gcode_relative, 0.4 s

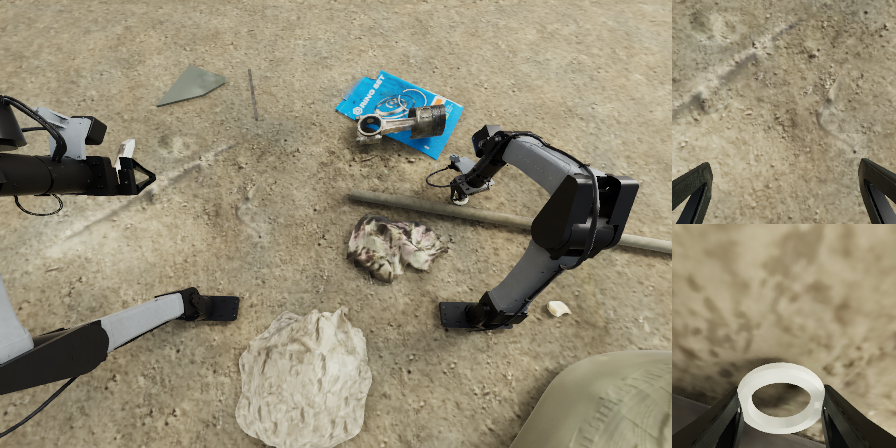R 378 -405 23, -10 -1 -99, 38 -92 -3, 52. L 272 449 314, 48 1 -88, 0 -100 -1, 98. Camera 51 0 722, 30 2 -96, 2 -100 -1

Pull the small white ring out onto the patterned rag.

T1 G91 G1 X-6.8 Y33.6 Z29.4 A0.5 B-1.2 C2.5 S11.5
